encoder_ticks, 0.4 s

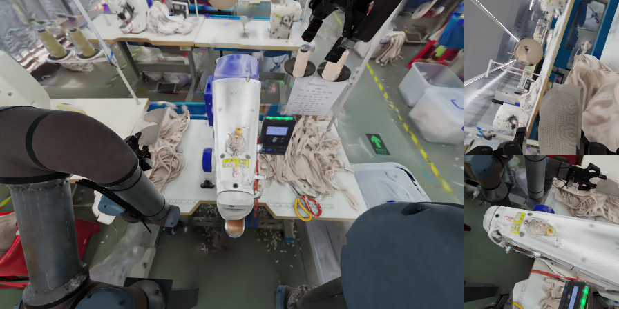R joints 83 -81 40 -40 -71 64, 442 -139 581, -10 33 -94, 95 31 1, 78. L joints 83 -49 140 -265 -79 -106, 560 417 162, 99 7 -11, -8 -27 -96, 50. Camera 79 0 745, 58 4 -81, 5 -100 -2
2988,1121,2502,1595,1236,2777,78,2992,1488,3642,-965,1145,846,50

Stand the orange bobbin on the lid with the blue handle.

2988,1121,2502,1595,1236,2777,78,2975,1509,3700,-1043,1162,844,50
